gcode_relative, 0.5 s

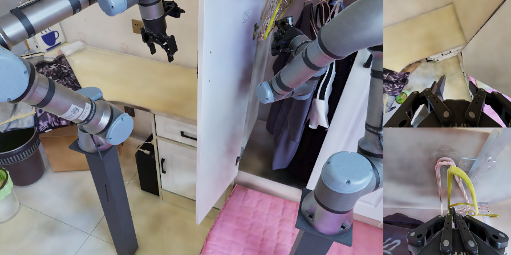R 555 -111 498, 80 60 8, -10 1 99, 5. L 204 229 446, 17 -5 -98, -31 -95 0, 88. Camera -686 -273 974, 70 30 -65, 40 -92 0

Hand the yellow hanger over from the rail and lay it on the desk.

T1 G91 G1 X0.1 Y-0.3 Z1.6 A-0.3 B-0.7 C0.0 S0.4
